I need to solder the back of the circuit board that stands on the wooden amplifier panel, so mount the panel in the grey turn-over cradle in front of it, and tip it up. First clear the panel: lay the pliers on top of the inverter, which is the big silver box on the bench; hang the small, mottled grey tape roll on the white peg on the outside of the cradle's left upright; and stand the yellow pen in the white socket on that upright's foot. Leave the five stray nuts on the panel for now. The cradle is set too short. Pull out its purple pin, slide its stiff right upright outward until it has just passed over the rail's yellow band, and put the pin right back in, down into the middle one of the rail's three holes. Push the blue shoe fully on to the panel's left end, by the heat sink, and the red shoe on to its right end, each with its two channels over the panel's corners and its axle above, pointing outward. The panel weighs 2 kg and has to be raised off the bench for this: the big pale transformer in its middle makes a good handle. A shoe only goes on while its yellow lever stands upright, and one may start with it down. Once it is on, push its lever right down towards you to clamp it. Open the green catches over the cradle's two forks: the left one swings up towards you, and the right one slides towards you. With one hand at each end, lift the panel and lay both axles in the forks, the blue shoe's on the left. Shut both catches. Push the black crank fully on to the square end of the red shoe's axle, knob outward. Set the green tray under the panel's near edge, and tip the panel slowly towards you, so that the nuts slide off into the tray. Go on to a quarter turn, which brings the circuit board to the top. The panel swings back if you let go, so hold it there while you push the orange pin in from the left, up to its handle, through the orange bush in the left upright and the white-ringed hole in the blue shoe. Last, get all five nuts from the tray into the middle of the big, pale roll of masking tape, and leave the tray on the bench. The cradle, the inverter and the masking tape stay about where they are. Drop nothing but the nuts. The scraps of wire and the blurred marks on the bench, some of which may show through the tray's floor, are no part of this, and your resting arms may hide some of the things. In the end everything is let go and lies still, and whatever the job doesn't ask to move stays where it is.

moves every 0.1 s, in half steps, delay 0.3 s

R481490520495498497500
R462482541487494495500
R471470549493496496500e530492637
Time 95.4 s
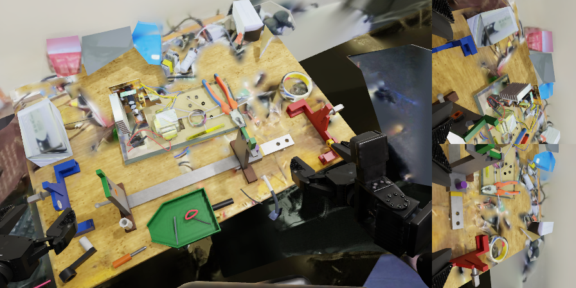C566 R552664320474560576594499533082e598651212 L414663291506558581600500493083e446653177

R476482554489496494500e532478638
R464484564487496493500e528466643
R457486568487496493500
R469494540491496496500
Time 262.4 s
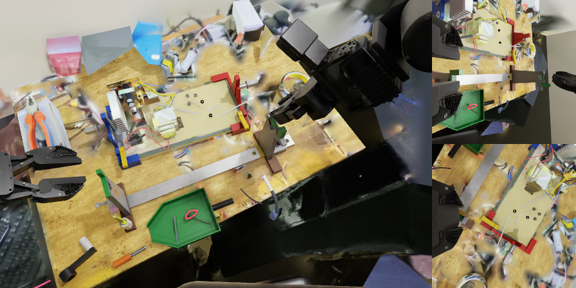C566 R534654337466590526562500579000e618587284 L433651303577556532536503407030e383592200

L491520494494496499500
L491520494492496500500
L491520492492496500500
L493518492494496499500
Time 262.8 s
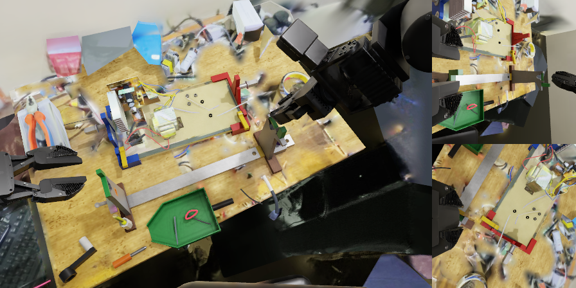C566 R534654337466590526562500579000e618587284 L433651304577556532536504407030e383592200

L493518492494498499500
L493520492494496501500
L493520494494496501500
L491518492494496501500
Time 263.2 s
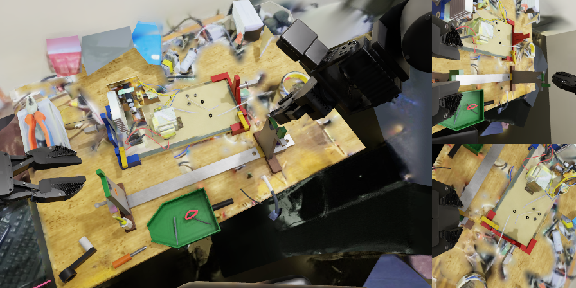C566 R534654337466590526562500579000e618587284 L433651303577556532536503407030e383592200

L491518492494496499500
L491518494494496499500
L493520494494496501500
L493520492492496500500
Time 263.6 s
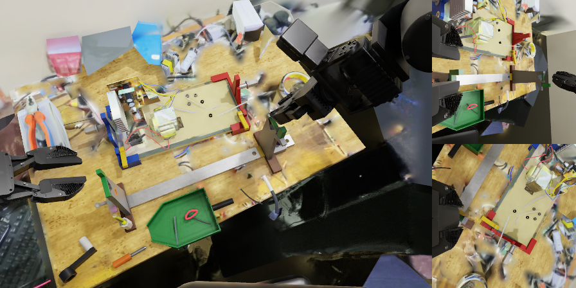C566 R534654337466590526562500579000e618587284 L433651303577556532536503407030e383592200

L493520492494496499500
L493518494494496499500
L491520492494496501500
L491520492492496500500
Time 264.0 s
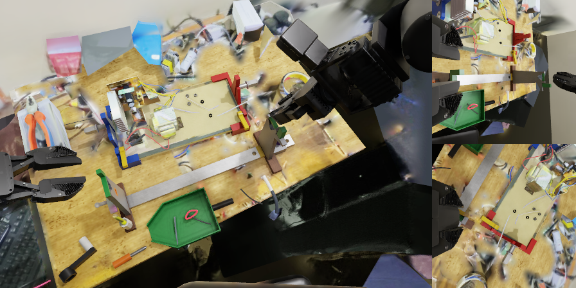C566 R534654337466590526562500579000e618587284 L433651303576556532536503407030e383591200

L493520492494496499500
L493518494494496499500
L491520494494496499500
L491520492492496500500
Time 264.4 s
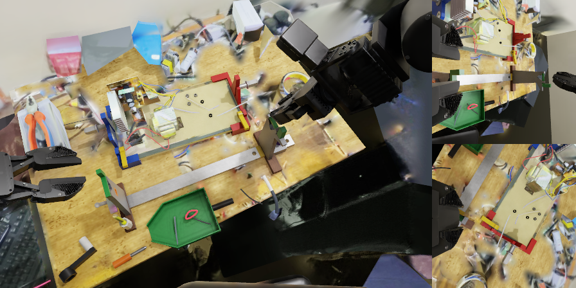C566 R534654337466590526562500579000e618587284 L433651303576556532537503407030e383591200

L493520492492498500500
L495518493494498499500
L493518494494496499500
L491520494494496501500
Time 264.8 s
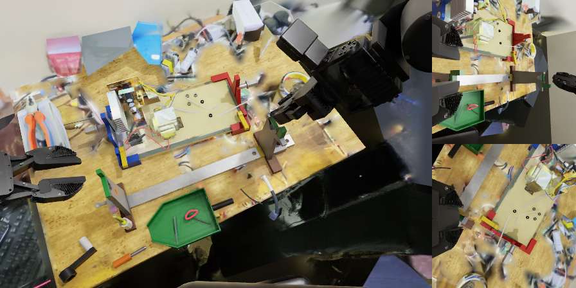C566 R534654337466590526562500579000e618587284 L433651303576556532536503407030e383592200

L491520494494496501500
L491520494494496501500
L491518494494496499500
L491518494494496499500
L491518492494496499500
L493520492492496500500
L493520492492496500500
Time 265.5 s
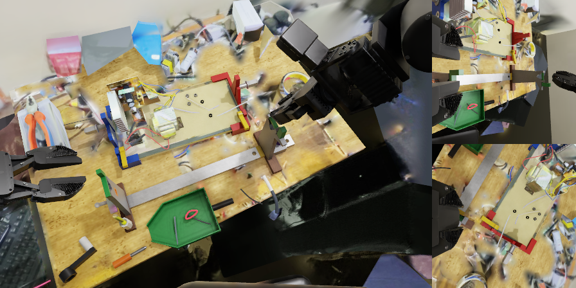C566 R534654337466590526562500579000e618587284 L433651304577556532536504407030e383592201

L493518492494496499500
L493518492494496499500
L493520492494496501500
L493520492494496501500
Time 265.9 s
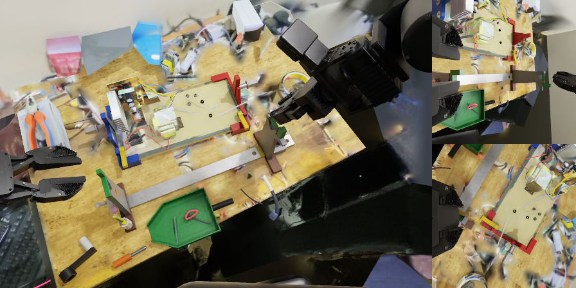C566 R534654337466590526562500579000e618587284 L433651304577556532536503407030e383592201

L493520492494496501500
L491520494494496499500
L491520492494496499500
L491520492492496500500
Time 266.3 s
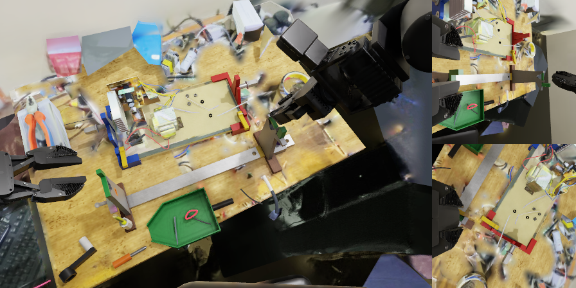C566 R534654337466590526562500579000e618587284 L433651304577556532536504407030e383592200

L493520492492496500500
L493518492494496499500
L493518492494496499500
L493520492494496499500
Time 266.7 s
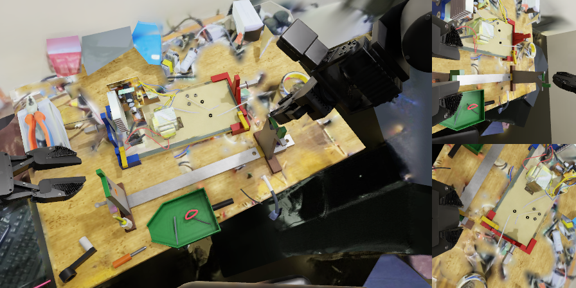C566 R534654337466590526562500579000e618587284 L433651303576556532537503407030e383592200

L493520492494496501500
L493520492494496501500
L491520492492496500500
L491520494494496499500
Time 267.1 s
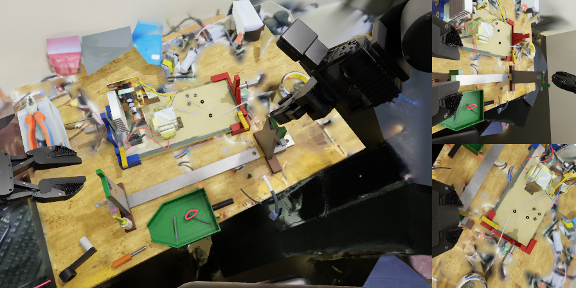C566 R534654337466590526562500579000e618587284 L433651304577556532536504407030e383592200

L493518494494496499500
L493520492494496501500
L493520492492496500500
L491520492492496498500
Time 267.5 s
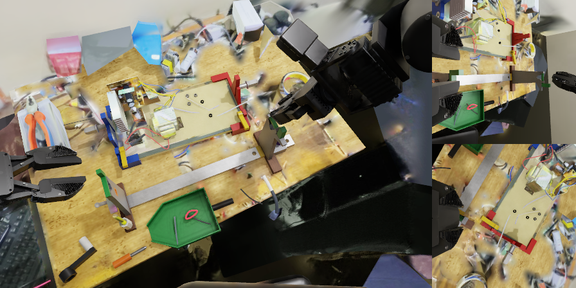C566 R534654337466590526562500579000e618587284 L433651304577556532536504407030e383591200

L491518494494498499500
L493518494494496499500
L493518494494496501500
L493518492494496501500
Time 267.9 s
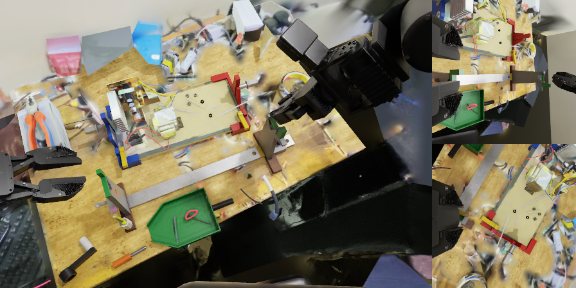C566 R534654337466590526562500579000e618587284 L433651303577556532536503407030e383592200

L493518492494496501500
L491518492494496499500
L491520494494496499500
L491520494494496501500
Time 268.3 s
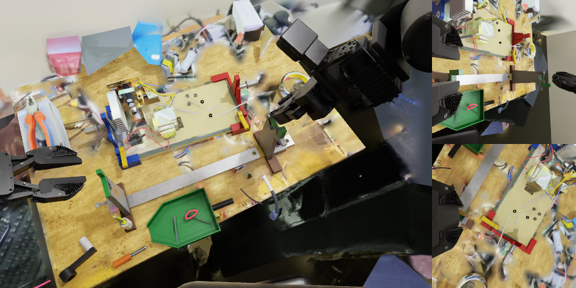C566 R534654337466590526562500579000e618587284 L433651303577556532536503407030e383592200

L493520492494496501500
L493520492494496501500
L491520492492496498500
L491520492492498498500
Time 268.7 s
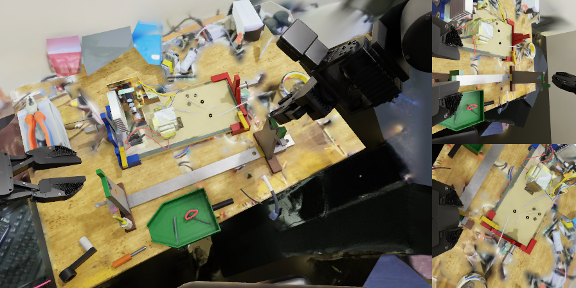C566 R534654337466590526562500579000e618587284 L433651304576556532537504407030e383592200

L493520492494496501500
L493518494494496501500
L491518492494496501500
L491520494494496499500
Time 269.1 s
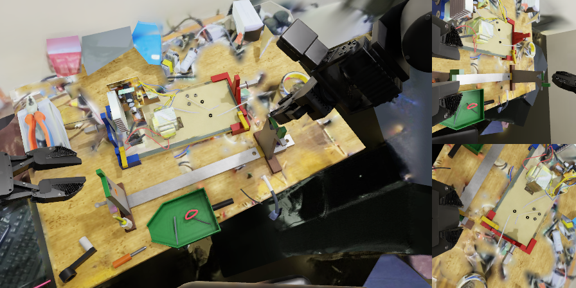C566 R534654337466590526562500579000e618587284 L433651303577556532536503407030e383592200

L491520494494496499500
L493520492494496501500
L493520492494496501500
L493520492492496498500
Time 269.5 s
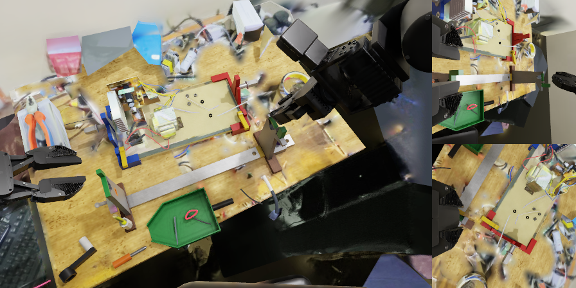C566 R534654337466590526562500579000e618587284 L433651304577556532537504407030e383591200

L491520492492496498500
L491520492494496501500
L491520492494496501500
L493520492494496501500
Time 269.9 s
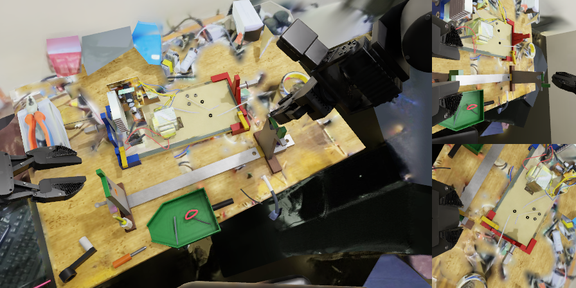C566 R534654337466590526562500579000e618587284 L433651304577556532537503407030e383591200

L493520492494498499500
L491520492492498498500
L491520492492496500500
L493520494494496501500
L493518494494496501500
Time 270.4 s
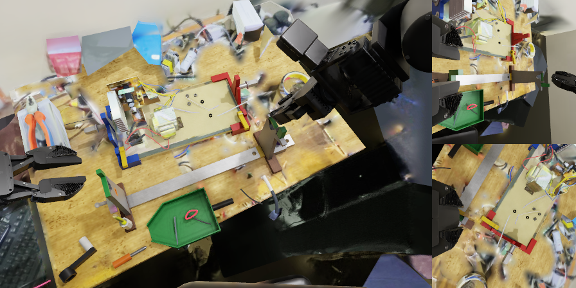C566 R534654337466590526562500579000e618587284 L433651303577556532536504407030e383592200

L493518494494496499500
L493518494494496499500
L491518494494496499500
L491520494494496501500
L493520492494496501500
